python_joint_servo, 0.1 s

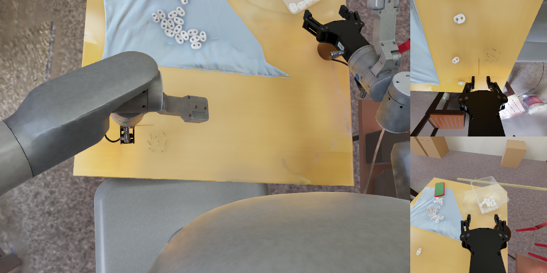R joints -13 13 -3 -107 9 37 3, 471 -219 153, 82 14 -56, 17 -99 1, 69. L joints -35 43 78 -103 18 59 -60, 279 164 36, -1 0 -100, -100 -3 1, 35. Camera 134 183 869, 14 -20 -97, -4 -98 20
right.servo_j([-0.229, 0.233, -0.058, -1.869, 0.154, 0.651, 0.060])
right.gripper.move(0.069)
left.servo_j([-0.615, 0.749, 1.366, -1.797, 0.307, 1.023, -1.048])
left.gripper.move(0.035)

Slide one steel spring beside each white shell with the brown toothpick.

left.servo_j([-0.633, 0.718, 1.379, -1.781, 0.317, 1.033, -1.057])
left.gripper.move(0.034)
